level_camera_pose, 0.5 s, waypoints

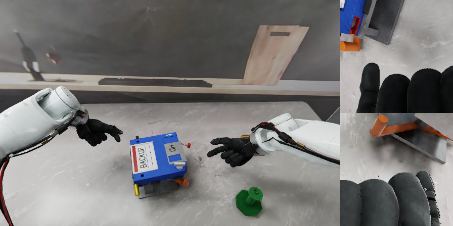R 159 570 386, -98 -3 18, 4 -100 2, 53, tips -13 -117 190, 3 -181 199, 2 -129 114, 45 -151 89, 21 -128 75. L -199 569 445, 93 34 -11, -32 92 21, 45, tips -35 131 209, -30 178 196, -16 130 115, -2 131 104, 11 127 98. Camera 711, 0 70 72, 100 -1 0
R540642347402497518504400502053t500500500i500500500m500500500r500500500l500500500 L450642361593534489468592521045t500500500i500500500m500500500r500500500l500500500

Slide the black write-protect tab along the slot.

R540643347402497518503400502055t501500500i500501500 L460649364599506516494600499044
